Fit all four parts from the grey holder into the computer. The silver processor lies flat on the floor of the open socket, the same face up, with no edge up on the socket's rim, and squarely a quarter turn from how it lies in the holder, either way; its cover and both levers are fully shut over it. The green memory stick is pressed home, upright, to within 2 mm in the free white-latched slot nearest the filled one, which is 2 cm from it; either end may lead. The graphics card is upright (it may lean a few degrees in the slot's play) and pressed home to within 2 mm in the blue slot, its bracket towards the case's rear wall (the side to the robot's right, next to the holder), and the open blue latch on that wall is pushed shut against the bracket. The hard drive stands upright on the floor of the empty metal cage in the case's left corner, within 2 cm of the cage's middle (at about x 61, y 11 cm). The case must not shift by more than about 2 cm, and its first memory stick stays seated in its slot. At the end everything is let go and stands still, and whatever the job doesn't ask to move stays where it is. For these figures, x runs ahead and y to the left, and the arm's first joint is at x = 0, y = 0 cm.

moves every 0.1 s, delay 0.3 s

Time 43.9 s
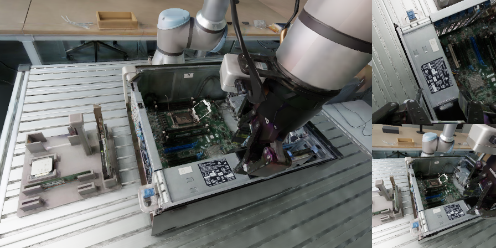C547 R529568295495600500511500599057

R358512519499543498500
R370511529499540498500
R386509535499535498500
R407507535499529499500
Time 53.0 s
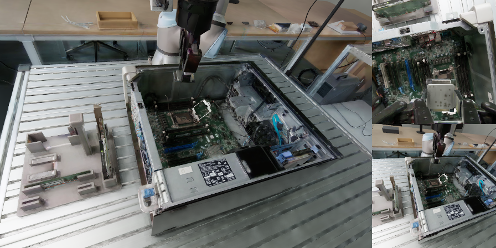C547 R512569356500600500482500598042

R501500502
hold
hold
hold
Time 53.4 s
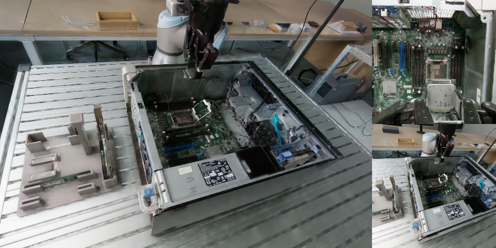C547 R517571362500600500466500594042

R500508498
R499529495
R498556493
R498574497
R498577503
R500567509
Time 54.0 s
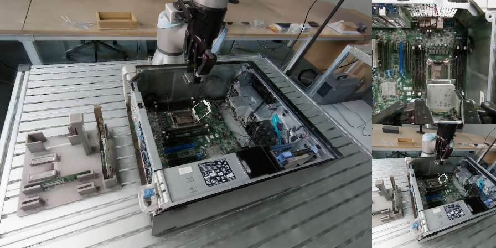C547 R517578361500600500466500594042

R500545509500499500490
R501520505
R500505501
hold
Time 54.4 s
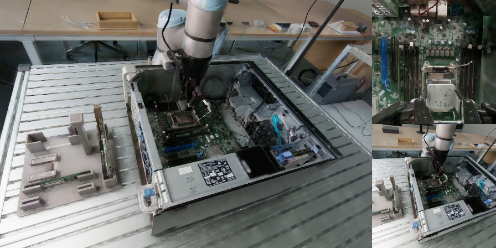C547 R517603362500600500466500594042

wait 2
R500505500501500502490
R500509500501500503490
R500512501502500504490
R500511501501500504490
